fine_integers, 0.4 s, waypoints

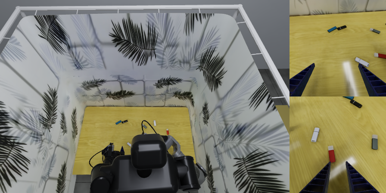R 293 -27 65, 35 56 -75, 85 -52 1, 35. L 249 211 117, 82 -13 -55, -16 -99 -1, 103. Camera -82 0 1422, 51 -4 -86, -7 -100 0
29326,-2742,6517,-23144,-13084,-8902,3541,24925,21124,11652,26987,-2305,14508,10340

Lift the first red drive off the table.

28767,-195,1266,-22091,-14807,-7808,3536,24925,21124,11652,26987,-2305,14508,10340
